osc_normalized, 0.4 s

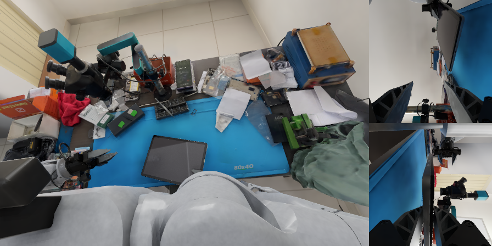R 112 -146 82, 53 84 -10, 6 8 100, 10. L 219 154 130, 22 -97 0, 0 0 -100, 46. Camera 41 -209 709, 39 12 -91, -10 -98 -17

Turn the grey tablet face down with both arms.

[0.359, 0.232, 0.166, 0.076, -0.028, 0.350, 1.00, 0.001, -0.001, 0.001, 0.000, 0.000, 0.000, -0.10]
